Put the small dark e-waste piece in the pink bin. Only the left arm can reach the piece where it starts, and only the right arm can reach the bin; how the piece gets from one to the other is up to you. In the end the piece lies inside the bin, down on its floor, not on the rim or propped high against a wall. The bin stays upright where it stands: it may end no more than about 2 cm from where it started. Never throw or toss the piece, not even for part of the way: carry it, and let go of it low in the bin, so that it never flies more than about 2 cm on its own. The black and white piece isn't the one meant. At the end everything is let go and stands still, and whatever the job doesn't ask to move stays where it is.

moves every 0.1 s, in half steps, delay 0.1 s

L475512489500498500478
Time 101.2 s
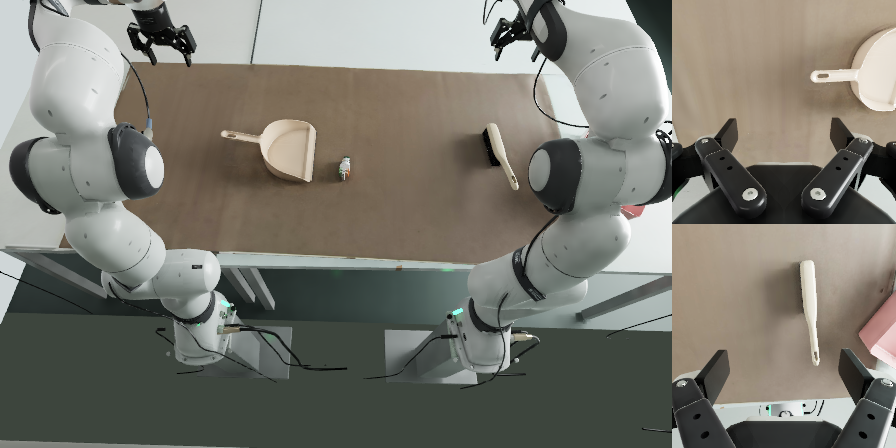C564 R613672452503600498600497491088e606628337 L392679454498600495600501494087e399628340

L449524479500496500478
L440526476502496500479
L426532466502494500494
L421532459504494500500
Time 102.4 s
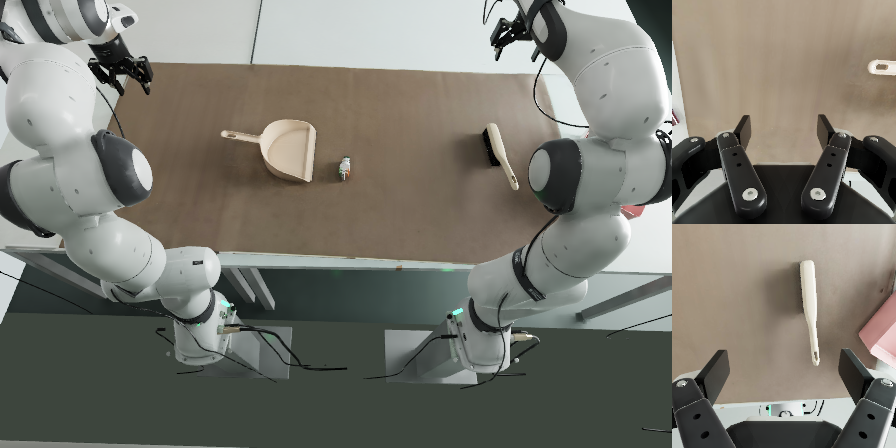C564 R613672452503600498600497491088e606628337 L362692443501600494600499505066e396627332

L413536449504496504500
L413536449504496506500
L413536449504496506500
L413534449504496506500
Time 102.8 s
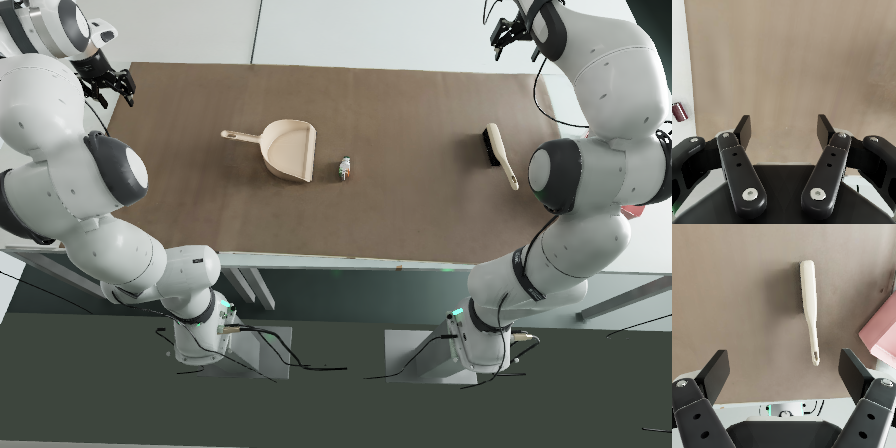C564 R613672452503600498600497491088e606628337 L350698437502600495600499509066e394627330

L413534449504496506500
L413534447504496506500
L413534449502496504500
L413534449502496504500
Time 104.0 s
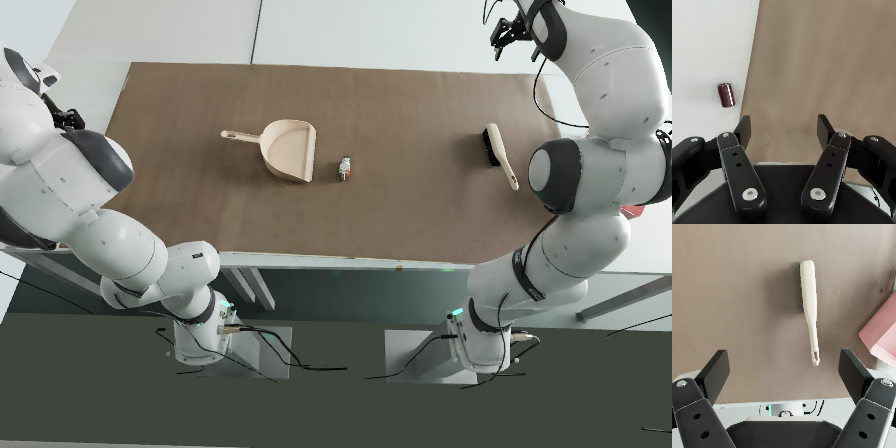C564 R613672452503600498600497491088e606628337 L312715419501600498598500519066e389627330

L416552467502494502500
L418558471
L422562475504494500500
L426564476504494498500
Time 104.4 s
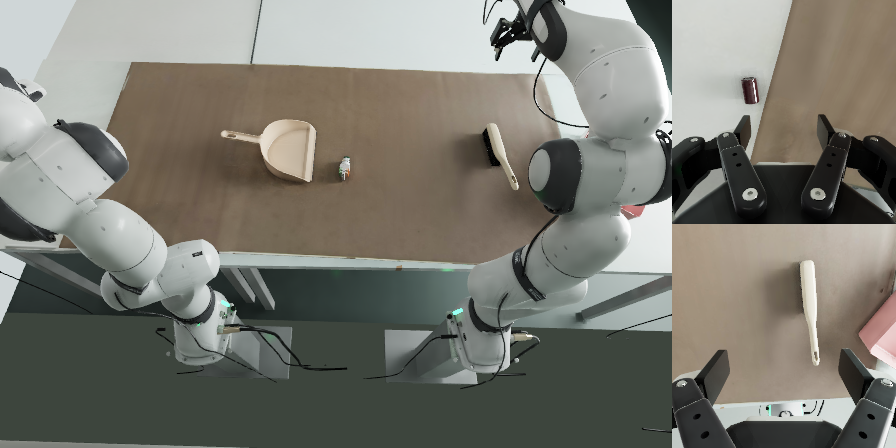C564 R613672452503600498600497491088e606628337 L300722413499600498597501522066e386628335

L435570480504494498500
L445568485504494500500
L453562491504494500500
L464554494504496500500
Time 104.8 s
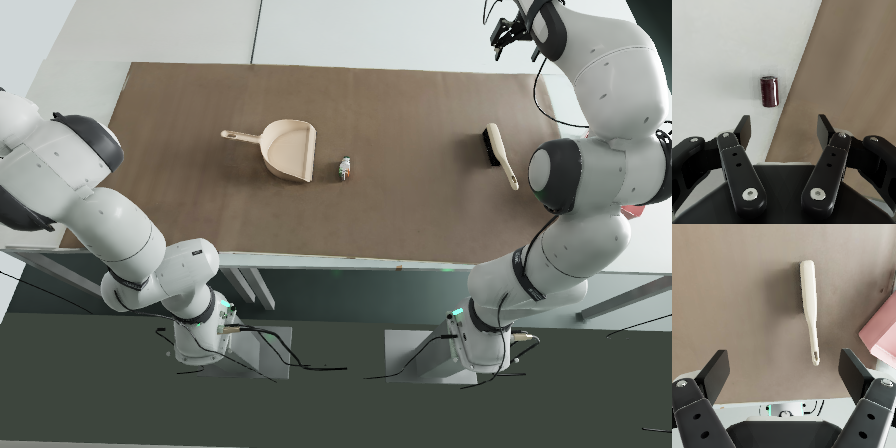C564 R613672452503600498600497491088e606628337 L291732409500600498597501526066e382630340

L472544496
L480536497
L486530499
L490526501
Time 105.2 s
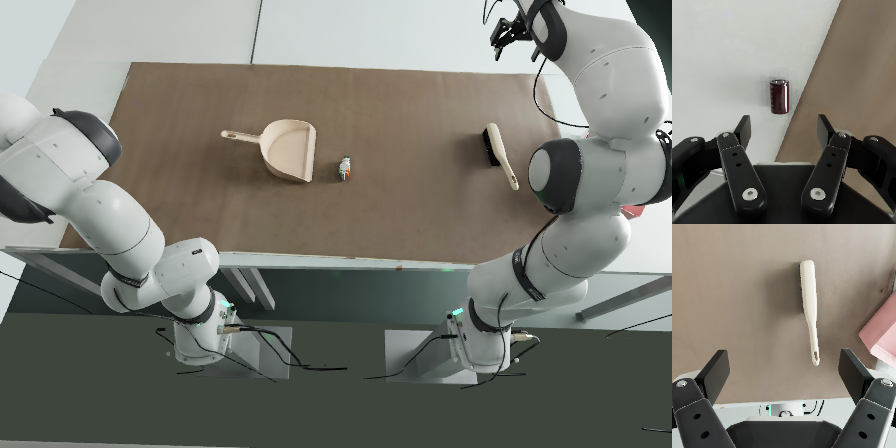C564 R613672452503600498600497491088e606628337 L288739409500600497596501527066e380632344

L492524500
L492524498
L492524498
L492522498
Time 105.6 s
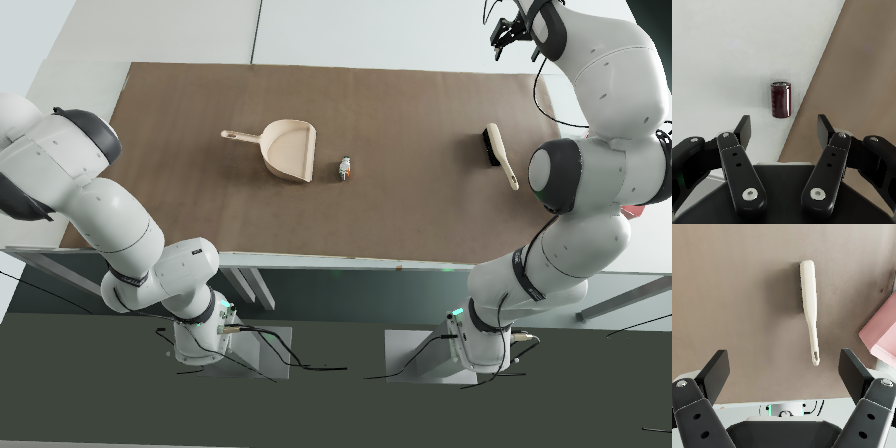C564 R613672452503600498600497491088e606628337 L287742408500600497596501527066e379632345

L492516500
L492510500
L494506500
L494504500
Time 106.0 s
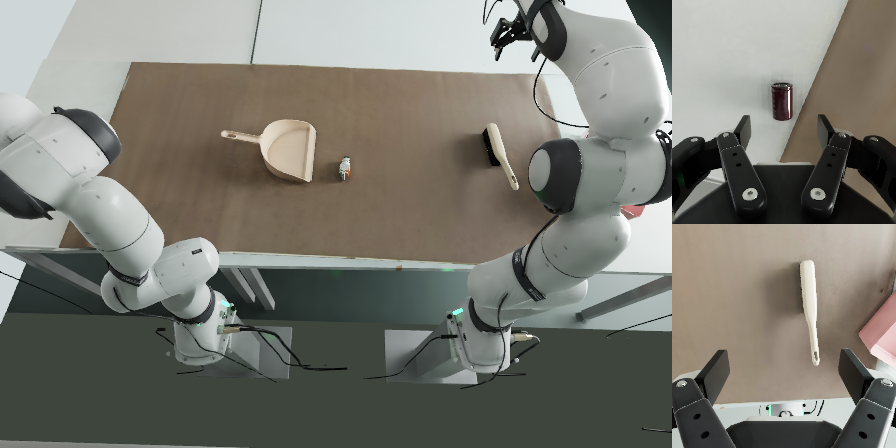C564 R613672452503600498600497491088e606628337 L287744408500600497596501527066e378633346

L494504502
L496504500
L498504500
hold
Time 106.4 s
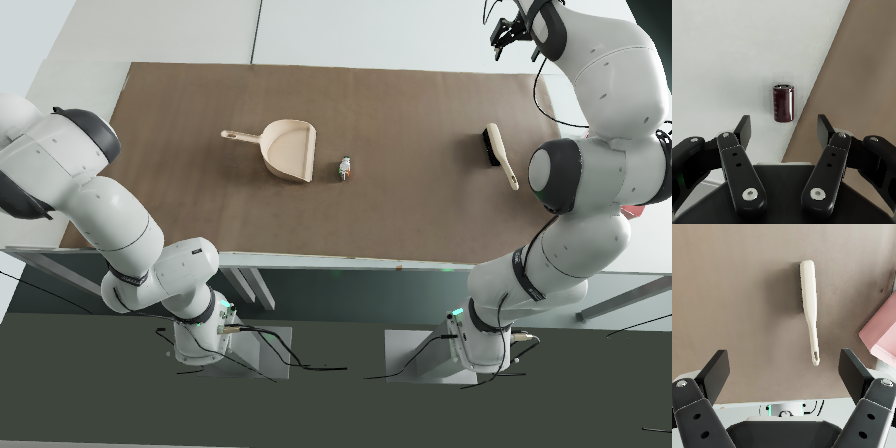C564 R613672452503600498600497491088e606628337 L286744408500600499596500527066e378633346

hold
hold
hold
L500522500
L500546498
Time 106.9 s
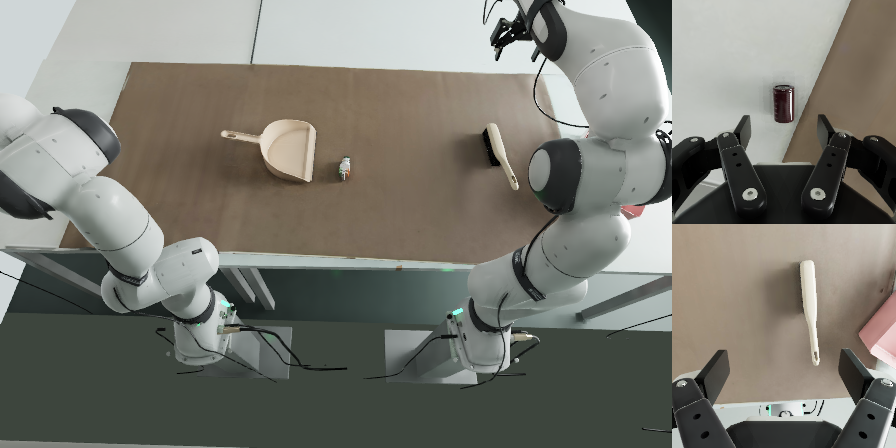C564 R613672452503600498600497491088e606628337 L286744408500600500596500527066e378633346

L500544496
L500550496
L498546498
L498542500
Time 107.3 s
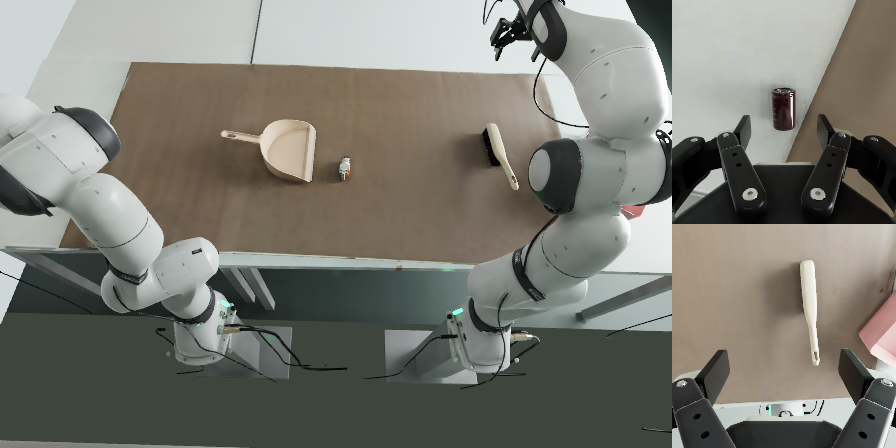C564 R613672452503600498600497491088e606628337 L286751408500600500596500527066e377634349

L500538500
L500532502
L502526502
L502520504
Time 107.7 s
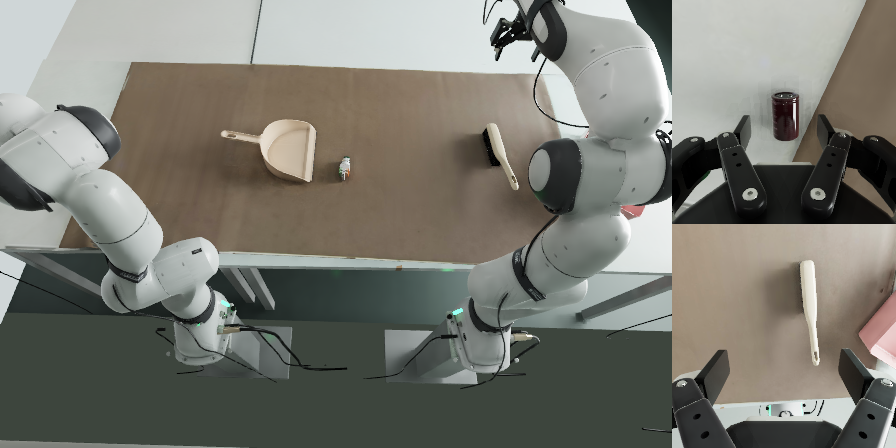C564 R613672452503600498600497491088e606628337 L286757407500600499596500527066e375635351

L502518504
L502518504
L502520504
L502516504
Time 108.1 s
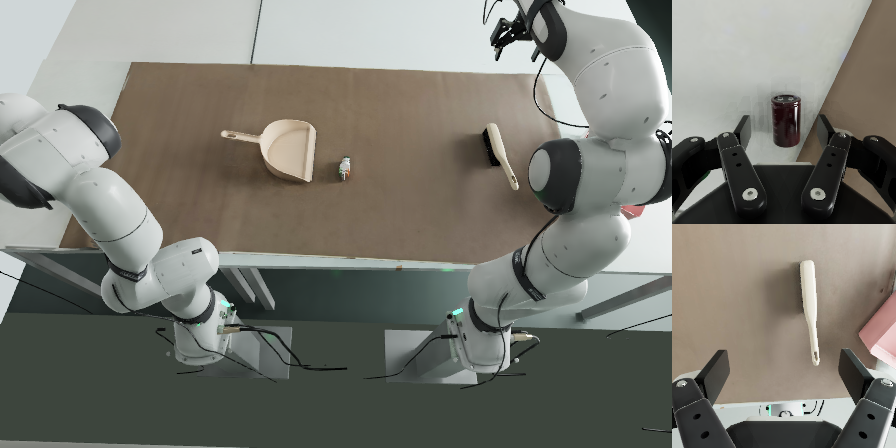C564 R613672452503600498600497491088e606628337 L286760407500600499596501527066e375636353

L502512504
L502506504
L504502506
L504500506
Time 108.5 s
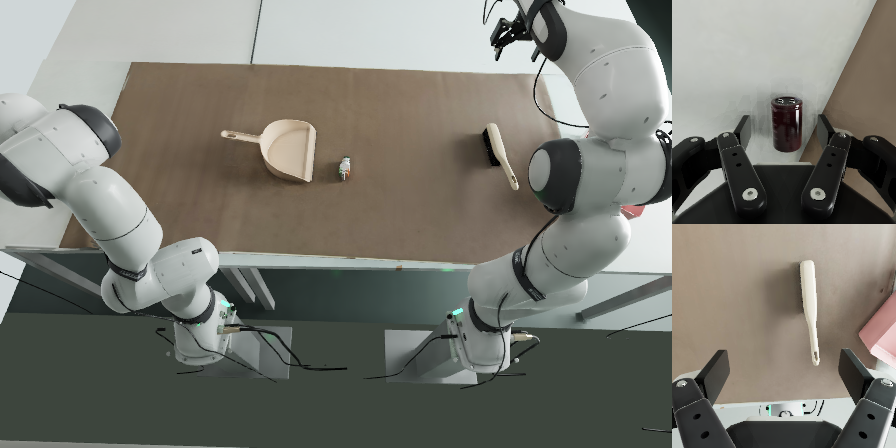C564 R613672452503600498600497491088e606628337 L286761407500600499596501527066e374637354

L504500506
L502498504
hold
hold
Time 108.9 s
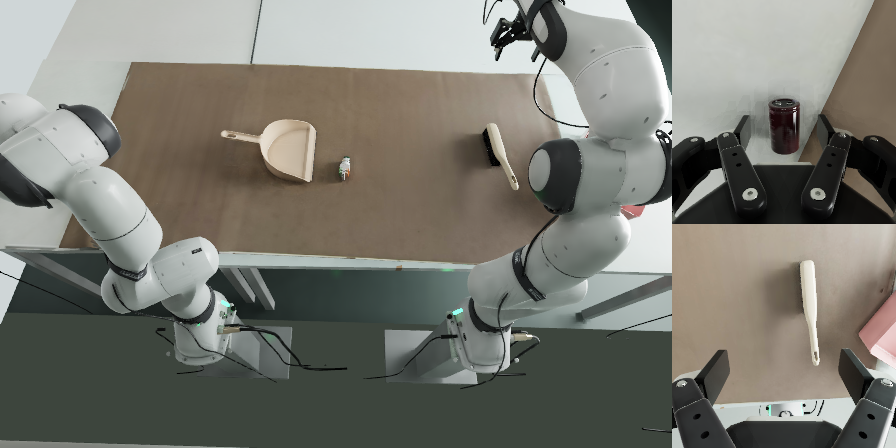C564 R613672452503600498600497491088e606628337 L286762408500600499596500527066e374637354

hold
L500498502500498500460
L500498502500498500460
L500498502500498500460
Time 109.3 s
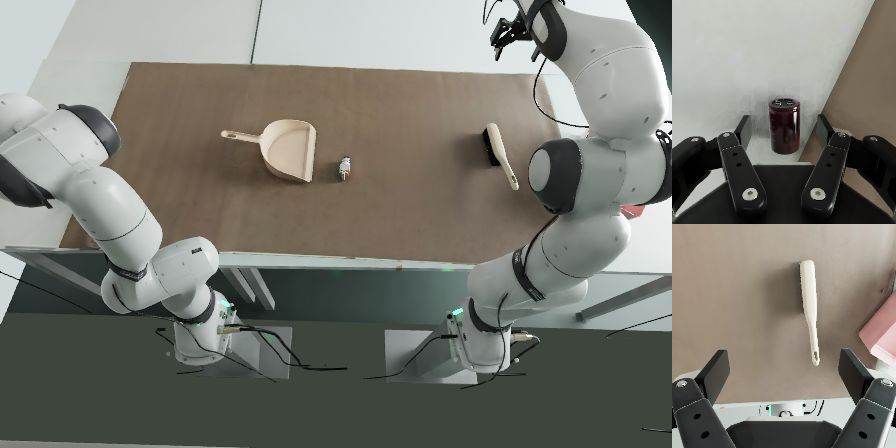C564 R613672452503600498600497491088e606628337 L286762408500600499596500527057e374637354

L500498502500498500460
L500498502500498500466
L500498500500498500472
L500498500500498500472
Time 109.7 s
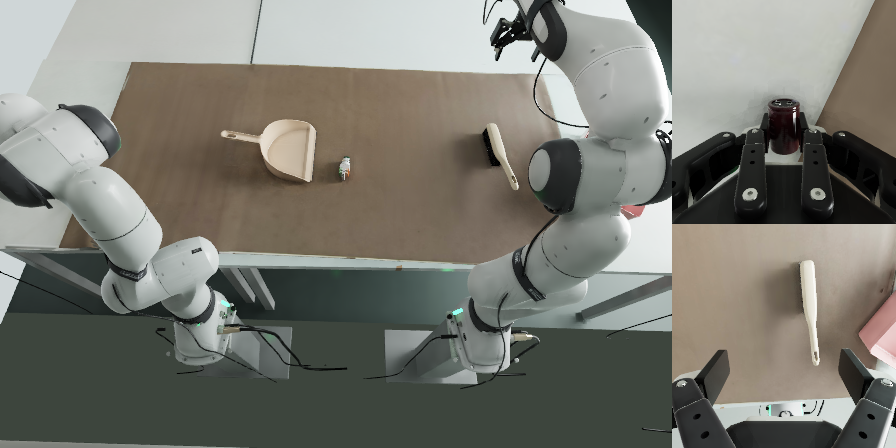C564 R613672452503600498600497491088e606628337 L286762408500600499596500527028e374637354

L500498500500498500472
hold
hold
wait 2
L500466500
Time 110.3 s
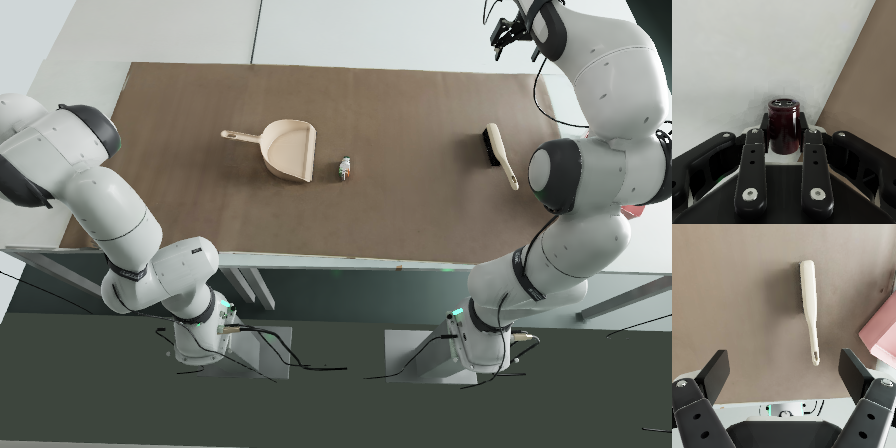C564 R613672452503600498600497491088e606628337 L286762408500600499596500528028e374637353

L500434500
L510390499
L522360493
L547352485
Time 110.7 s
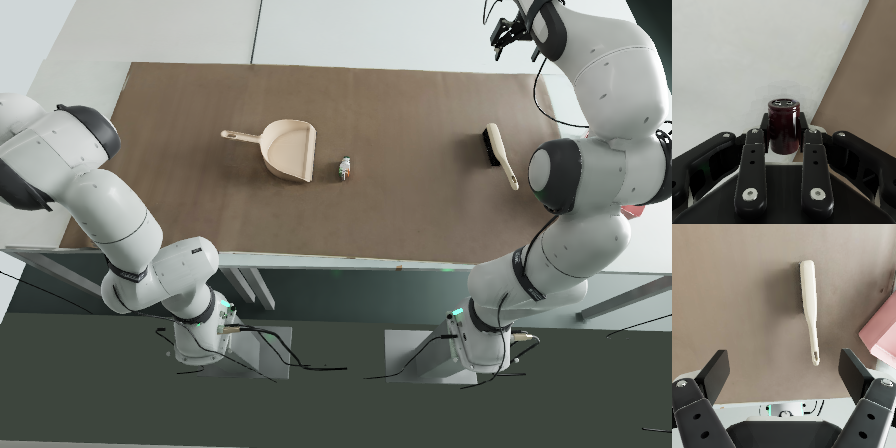C564 R613672452503600498600497491088e606628337 L286754410500600502596499529028e376635350

L573358480494502500490
L563406480494504500490
L545452479494504500490
L525492476494504502490
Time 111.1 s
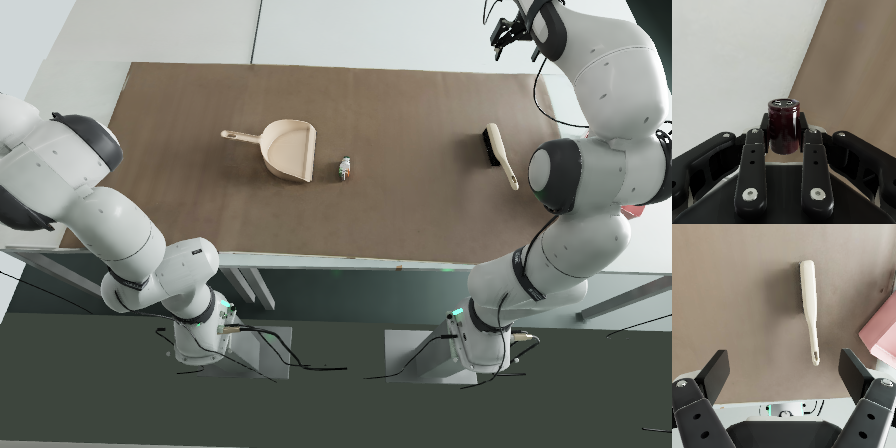C564 R613672452503600498600497491088e606628337 L293733411501600503596498529028e382630339

L513512475492502502490
L509516477490502503490
L505510480492502502490
L503506486494502502490
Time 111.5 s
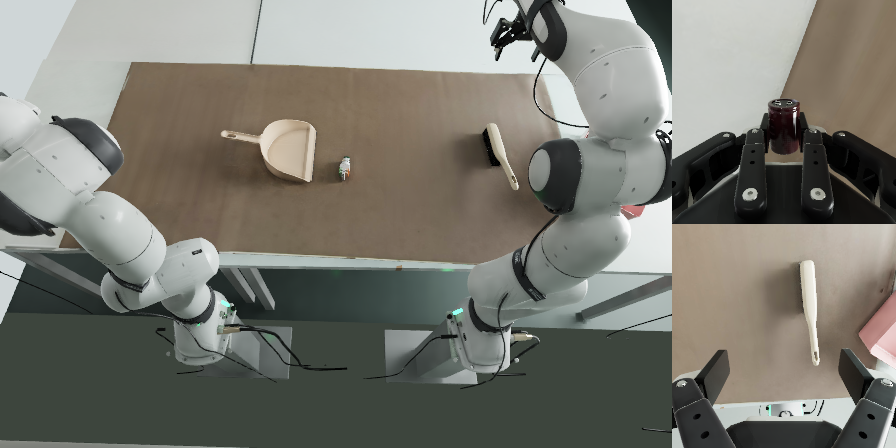C564 R613672452503600498600497491088e606628337 L295733409501600502596498529028e383629337

L502502492
L502498494
L502496498
L502496498
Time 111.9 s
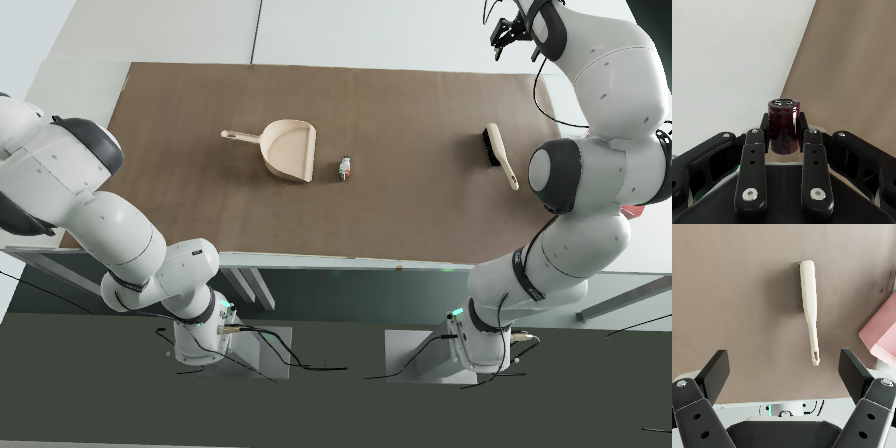C564 R613672452503600498600497491088e606628337 L295734408500600499596500528028e384629337

hold
hold
hold
hold
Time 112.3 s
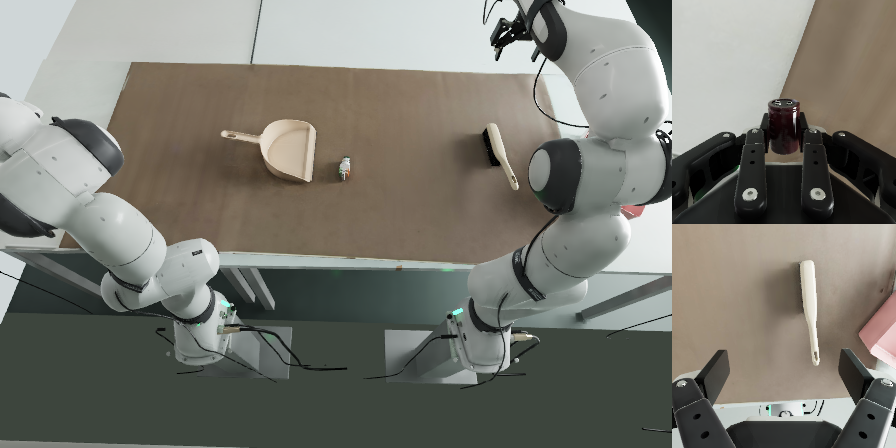C564 R613672452503600498600497491088e606628337 L295733408500600500596500528028e384629336

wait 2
L520500501
L542500501500502500490
L570500502500504500490
L590498500
L602496500502506502490
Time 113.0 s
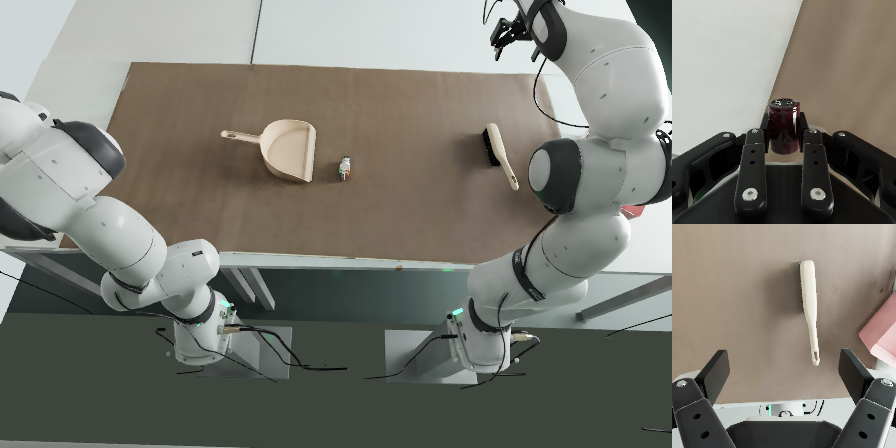C564 R613672452503600498600497491088e606628337 L300734408501600498596500527028e386628334

L604496500504506502490
L604496498504506502490
L602496496504506502490
L602496496504506502490
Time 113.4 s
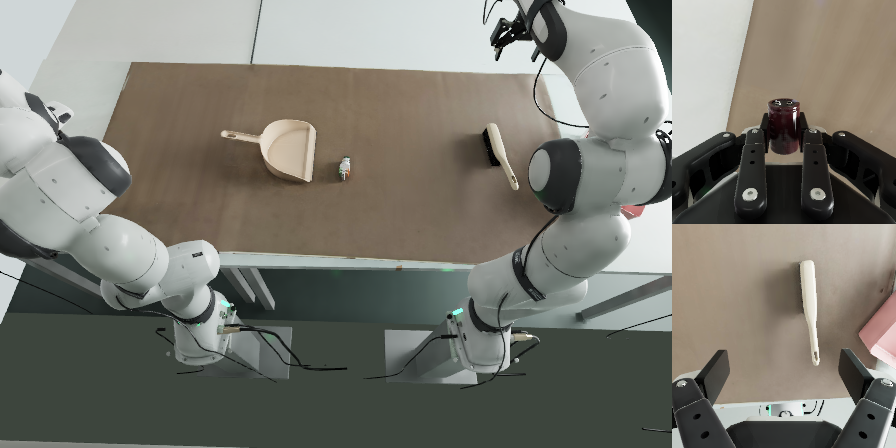C564 R613672452503600498600497491088e606628337 L316734408501600498597500524028e391627325

L600496498504506502490
L600496498502506502490
L598496498502506502490
L598496496502506502490
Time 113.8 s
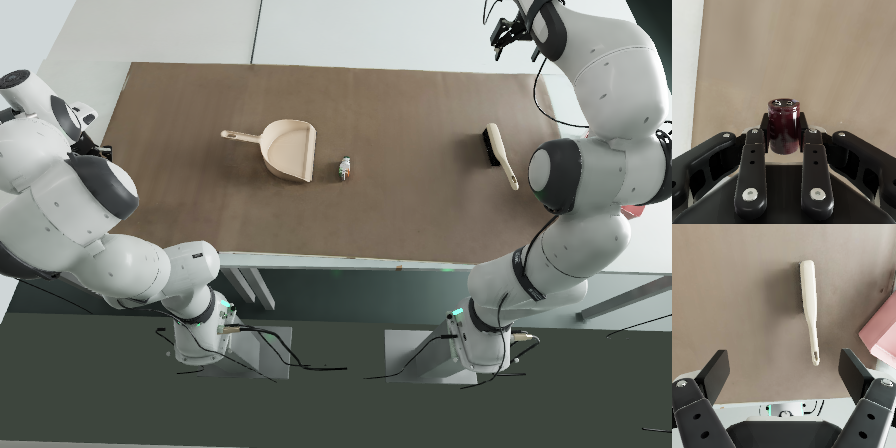C564 R613672452503600498600497491088e606628337 L331734408501600499598500521028e395627316

L598496496
L598494494502504502490
L596494494502506502490
L598494494502506502490
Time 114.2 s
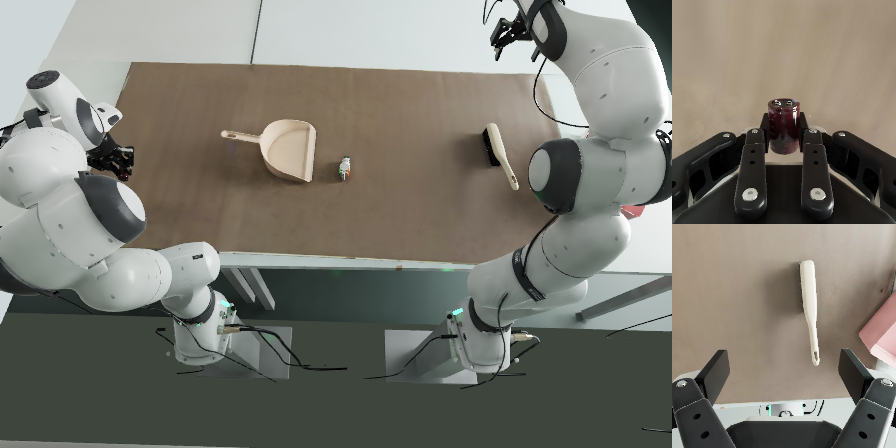C564 R613672452503600498600497491088e606628337 L348734408500600499598500518028e399627308

L598494494
L600492494502504500490
L602492494502504498490
L604492496502504496490
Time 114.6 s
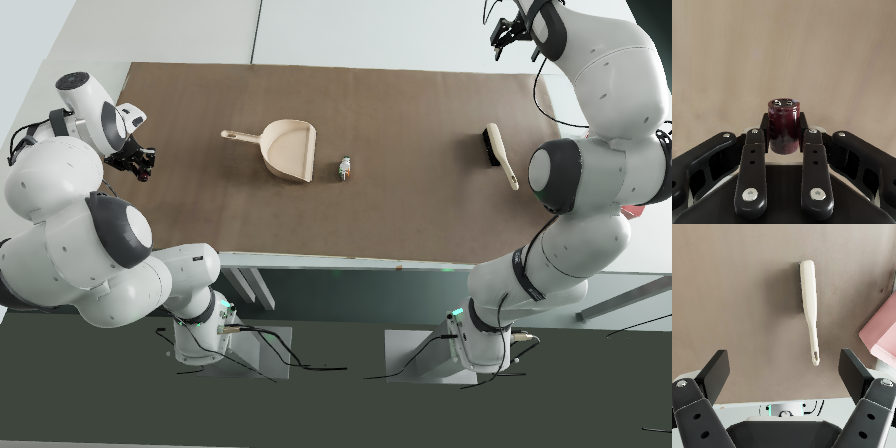C564 R613672452503600498600497491088e606628337 L361734408498600499599502514028e402629302

L608492495502504496490
L610492495502504494490
L612492495502504494490
L612490495500502492490
